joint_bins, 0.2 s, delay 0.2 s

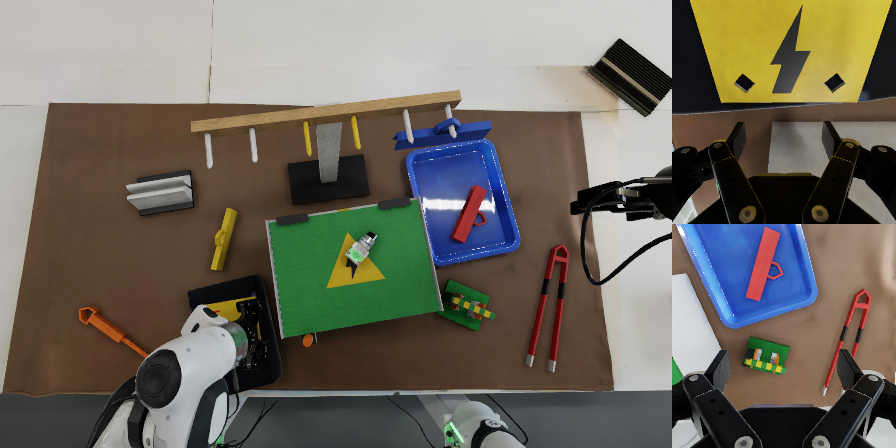R joints -1 -1 -1 -87 -1 86 5, 546 -424 382, -1 -1 -100, -12 -99 1, 87. L joints -5 -30 -33 -158 -38 136 -105, 320 173 88, 4 -22 -97, 99 16 0, 75. Camera 454 18 866, 15 -2 -99, 0 -100 2

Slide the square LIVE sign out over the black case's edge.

128 128 128 128 128 128 128 253 128 130 128 128 128 130 128 218
